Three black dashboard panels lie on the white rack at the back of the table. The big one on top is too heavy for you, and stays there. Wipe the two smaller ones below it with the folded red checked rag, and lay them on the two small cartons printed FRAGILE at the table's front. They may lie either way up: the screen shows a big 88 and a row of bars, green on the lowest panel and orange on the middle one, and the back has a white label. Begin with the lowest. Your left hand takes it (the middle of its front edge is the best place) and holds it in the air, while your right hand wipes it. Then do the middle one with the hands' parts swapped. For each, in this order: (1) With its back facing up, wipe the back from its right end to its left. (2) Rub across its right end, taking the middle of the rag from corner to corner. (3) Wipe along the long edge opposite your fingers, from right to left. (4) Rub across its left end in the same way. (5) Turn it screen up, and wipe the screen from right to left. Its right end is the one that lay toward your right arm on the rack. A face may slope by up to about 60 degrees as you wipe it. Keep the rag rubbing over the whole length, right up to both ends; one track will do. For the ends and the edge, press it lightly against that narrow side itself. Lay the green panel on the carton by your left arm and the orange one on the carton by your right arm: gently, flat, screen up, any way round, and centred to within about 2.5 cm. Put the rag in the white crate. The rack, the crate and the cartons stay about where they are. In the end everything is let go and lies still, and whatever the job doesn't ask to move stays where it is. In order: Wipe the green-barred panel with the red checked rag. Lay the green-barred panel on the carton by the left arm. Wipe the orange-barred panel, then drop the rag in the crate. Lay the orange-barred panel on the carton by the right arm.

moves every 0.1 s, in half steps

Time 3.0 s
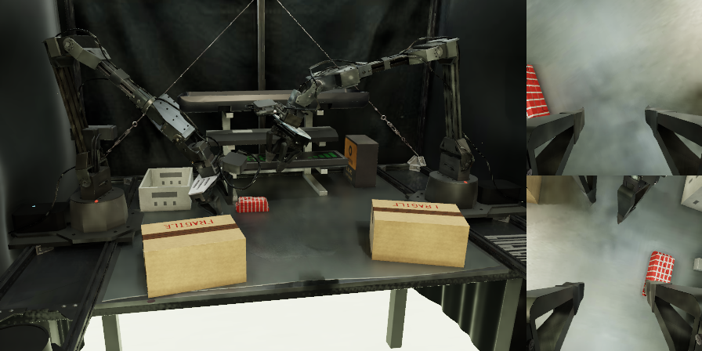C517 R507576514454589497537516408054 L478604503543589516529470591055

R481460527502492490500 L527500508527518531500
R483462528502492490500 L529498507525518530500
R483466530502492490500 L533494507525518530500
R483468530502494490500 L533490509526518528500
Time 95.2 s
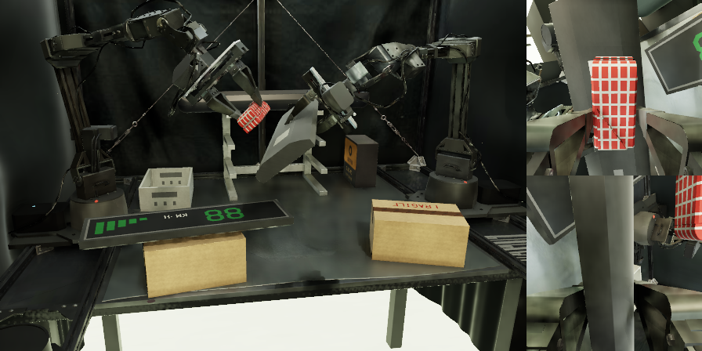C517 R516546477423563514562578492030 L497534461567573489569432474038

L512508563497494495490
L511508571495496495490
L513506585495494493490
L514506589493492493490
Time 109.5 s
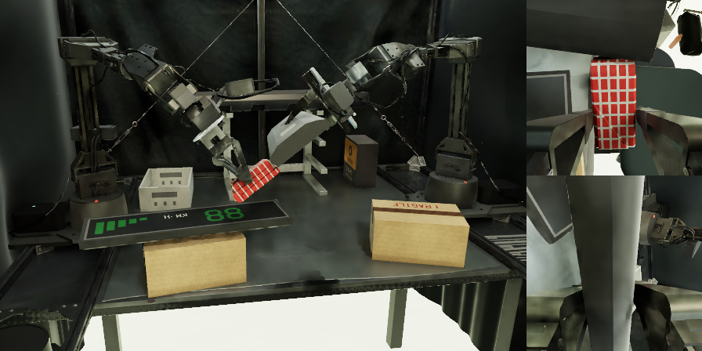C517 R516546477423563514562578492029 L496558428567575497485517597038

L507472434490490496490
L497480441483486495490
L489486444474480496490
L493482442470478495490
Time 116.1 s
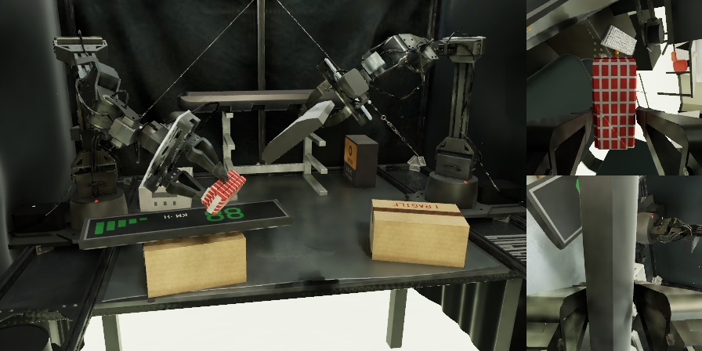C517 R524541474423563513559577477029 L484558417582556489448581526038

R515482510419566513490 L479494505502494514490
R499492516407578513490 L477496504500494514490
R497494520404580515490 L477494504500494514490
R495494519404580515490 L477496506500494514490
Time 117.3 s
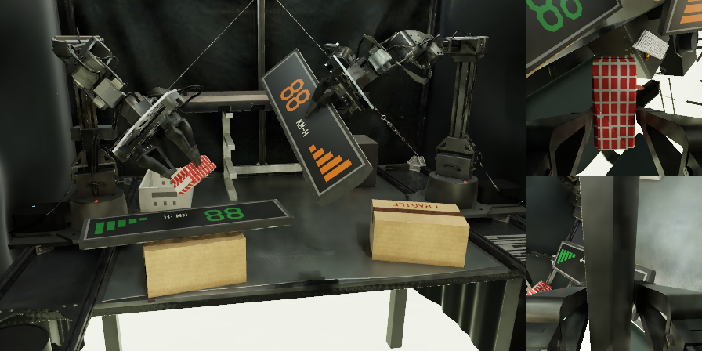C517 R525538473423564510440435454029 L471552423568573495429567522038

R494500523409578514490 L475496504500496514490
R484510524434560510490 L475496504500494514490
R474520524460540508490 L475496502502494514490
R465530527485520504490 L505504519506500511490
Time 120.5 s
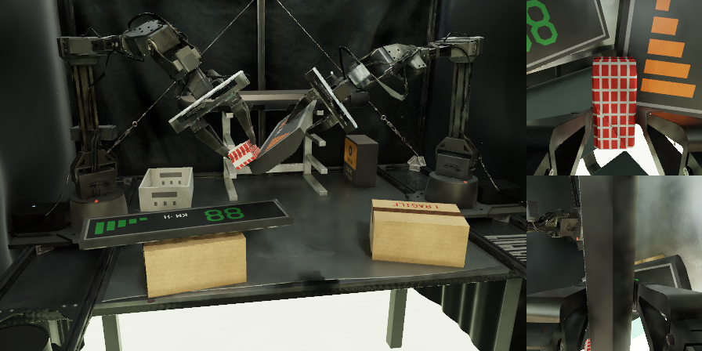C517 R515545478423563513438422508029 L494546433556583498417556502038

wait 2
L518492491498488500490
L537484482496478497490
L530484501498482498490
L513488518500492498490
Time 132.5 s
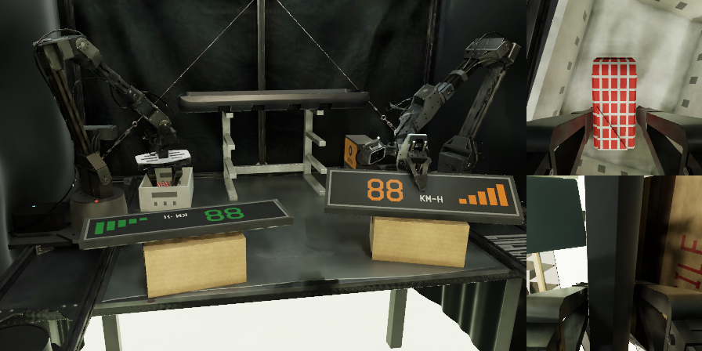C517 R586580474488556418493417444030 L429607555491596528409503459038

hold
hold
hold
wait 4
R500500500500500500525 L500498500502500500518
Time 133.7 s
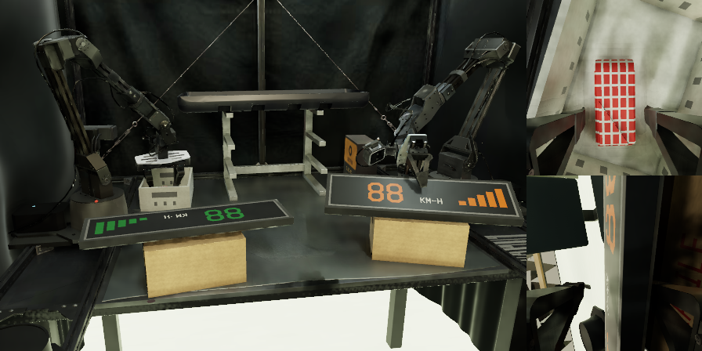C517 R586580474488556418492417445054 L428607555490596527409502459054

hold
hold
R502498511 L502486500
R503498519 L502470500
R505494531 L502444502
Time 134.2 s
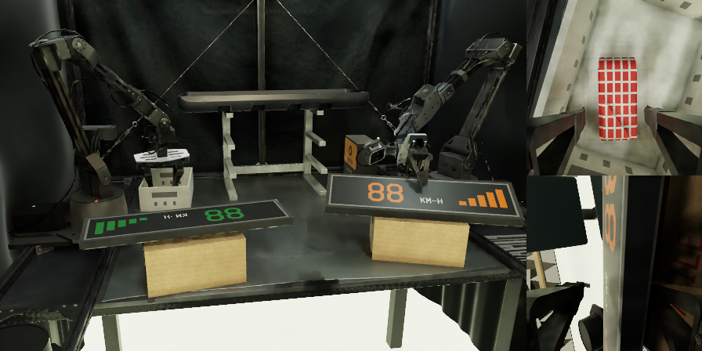C517 R587580475489556418492417444054 L428605554490596527409502459054

R505494541 L505424507
R503496529 L507442507
R503498529 L504440503
R507498534 L504428501
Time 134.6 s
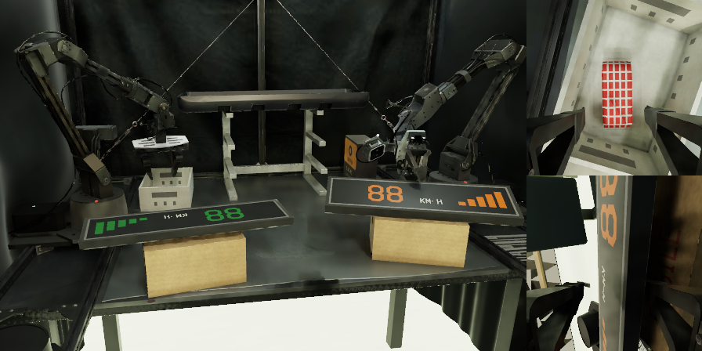C517 R588579481489556418491417445054 L427594554490596527409502459054

R504498535 L504432501
R506496539 L494436489
R509496544 L485438477
R507498534 L489454482
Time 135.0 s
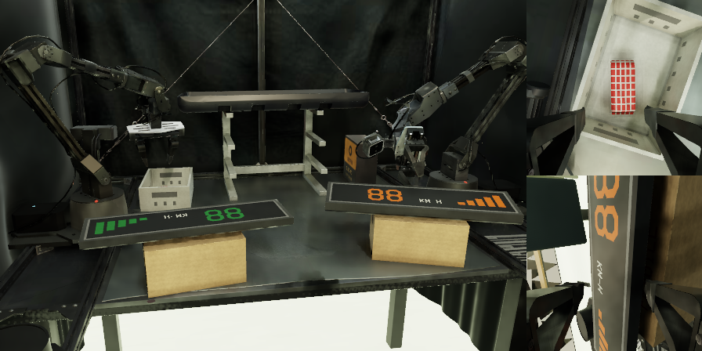C517 R589578487488556418491417445055 L425584550490596527409502458054

R507494534 L487470478
R511488534 L486478473
R507488534 L486484475
R501482520 L490496484
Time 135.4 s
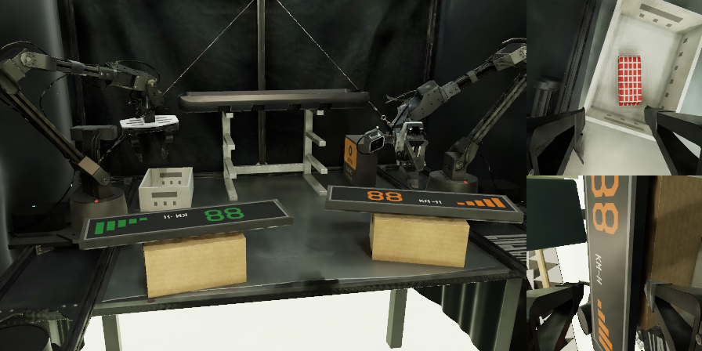C517 R590577492489555417490417446055 L423580546491596528409503459054

R498476510 L495500495
R495474503
R493474503
R491476505
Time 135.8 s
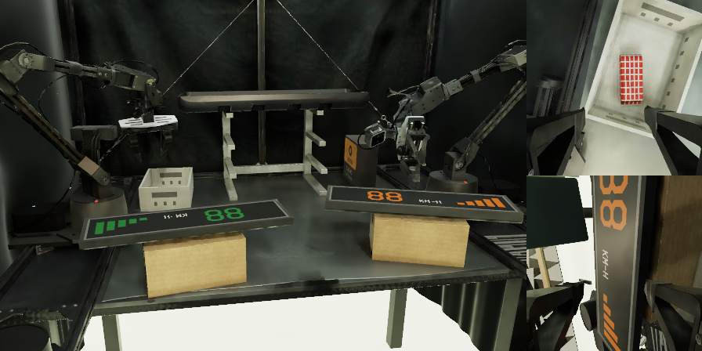C517 R591573493490555417491417445055 L423580546491596528409503459054

R491478505 L498504500
R491478503
R489480502
R489486502
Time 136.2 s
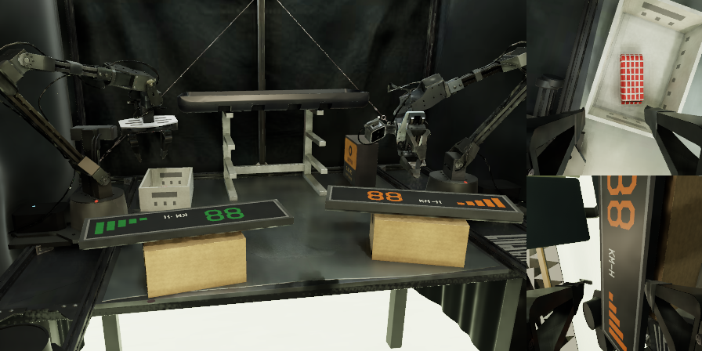C517 R591570493489555417491417445055 L423580546491596528409503459054

R491490503
R491494503
R491494503
R491494503
R491494503
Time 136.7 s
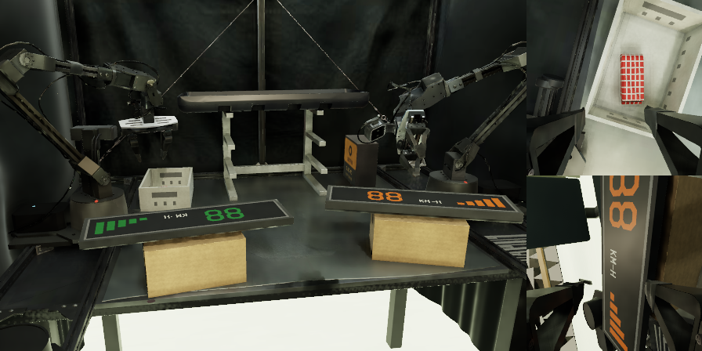C517 R591569493489555417492417445055 L423580546490596528409503459054

R493496503
R496498501
hold
hold
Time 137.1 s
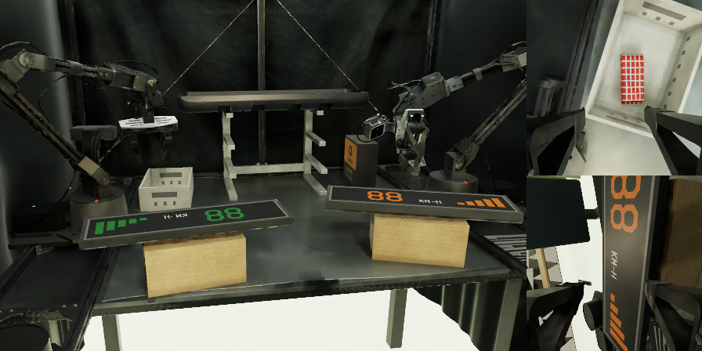C517 R590569493489555418492417445055 L423580546490596528409503459054

hold
hold
hold
hold
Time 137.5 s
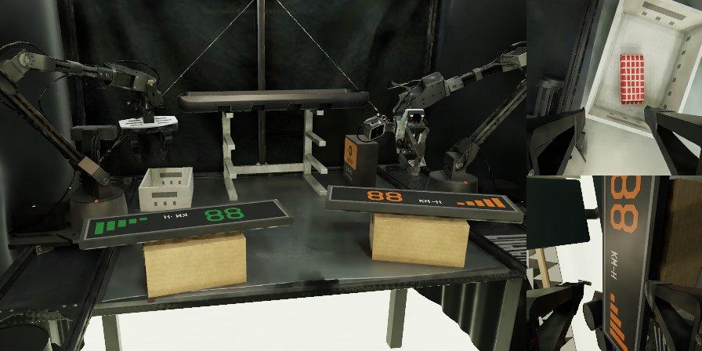C517 R590569493489555418492417445055 L423580546490596528409503459054

hold
hold
hold
hold
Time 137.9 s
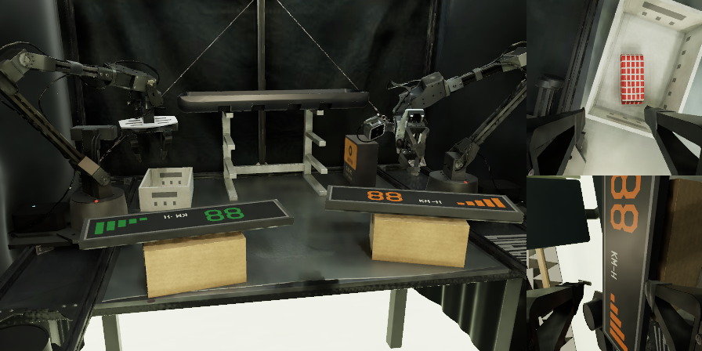C517 R590569493489555418492417445055 L423580546490596528409503459054

hold
hold
hold
hold
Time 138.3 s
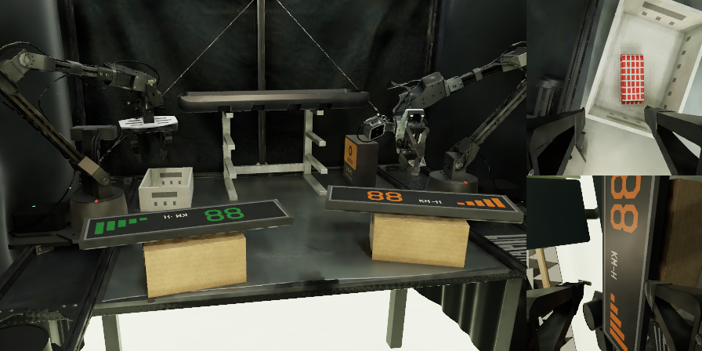C517 R590569493489555418492417445055 L423580546490596528409503459054

done
